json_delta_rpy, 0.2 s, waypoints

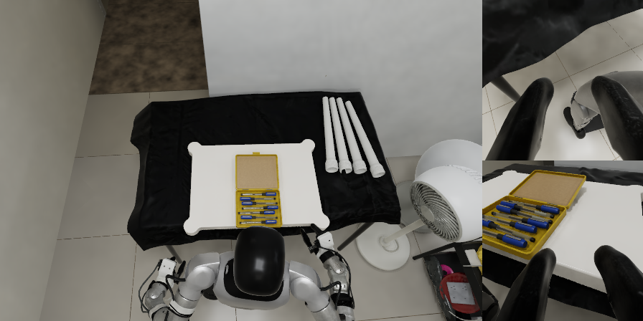R 192 -193 121, 83 49 -26, 51 -86 0, 30. L 57 273 -19, 80 -22 -55, -26 -97 1, 29. Camera -119 39 1155, 48 3 -88, 10 -100 2

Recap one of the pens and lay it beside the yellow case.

{"right": {"position": {"x": 31.7, "y": 43.5, "z": 17.5}, "rotation": {"roll": -7.1, "pitch": 2.3, "yaw": 10.5}, "grip": 0.42}, "left": {"position": {"x": 26.7, "y": -5.4, "z": 65.6}, "rotation": {"roll": -1.5, "pitch": -8.3, "yaw": -3.0}}}
